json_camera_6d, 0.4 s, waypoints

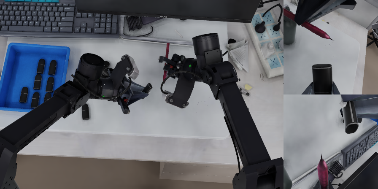R 73 -73 1057, -55 -8 83, -78 -31 -55, 8. L 2 -7 1062, 89 6 46, 30 69 -66, 20. Camera 1110, 0 -34 -94
{"right": {"position": [0.073, -0.073, 1.057], "rotation": [-0.303, 0.947, -0.109, -0.777, -0.312, -0.547], "gripper": 0.008}, "left": {"position": [0.002, -0.007, 1.062], "rotation": [0.357, -0.722, -0.592, 0.298, 0.689, -0.660], "gripper": 0.020}}

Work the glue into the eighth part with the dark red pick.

{"right": {"position": [0.145, -0.062, 1.067], "rotation": [-0.172, 0.984, -0.051, -0.943, -0.180, -0.279], "gripper": 0.000}, "left": {"position": [-0.022, -0.044, 1.115], "rotation": [0.716, -0.510, -0.478, 0.265, 0.831, -0.489], "gripper": 0.008}}
